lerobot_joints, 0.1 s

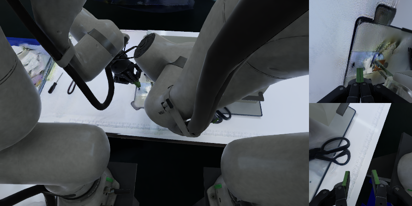R joints 5 -18 41 -166 -15 125 118, 221 -143 114, -4 -58 -82, -88 -37 30, 45. L joints 3 10 -11 -152 -60 151 36, 386 118 38, -2 -45 -89, 24 -87 43, 0. Camera -105 0 723, 51 6 -86, 6 -100 -3
{"right_j1.pos": 5.3, "right_j2.pos": -18.0, "right_j3.pos": 40.6, "right_j4.pos": -165.7, "right_j5.pos": -15.5, "right_j6.pos": 124.8, "right_j7.pos": 118.1, "right_grip.pos": 50, "left_j1.pos": 3.2, "left_j2.pos": 10.2, "left_j3.pos": -11.5, "left_j4.pos": -151.7, "left_j5.pos": -59.9, "left_j6.pos": 151.5, "left_j7.pos": 36.3, "left_grip.pos": 0}

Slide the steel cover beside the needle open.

{"right_j1.pos": 0.3, "right_j2.pos": -12.5, "right_j3.pos": 42.8, "right_j4.pos": -167.2, "right_j5.pos": -23.3, "right_j6.pos": 131.8, "right_j7.pos": 126.7, "right_grip.pos": 49, "left_j1.pos": 3.2, "left_j2.pos": 10.1, "left_j3.pos": -11.5, "left_j4.pos": -151.7, "left_j5.pos": -59.7, "left_j6.pos": 151.5, "left_j7.pos": 36.3, "left_grip.pos": 0}
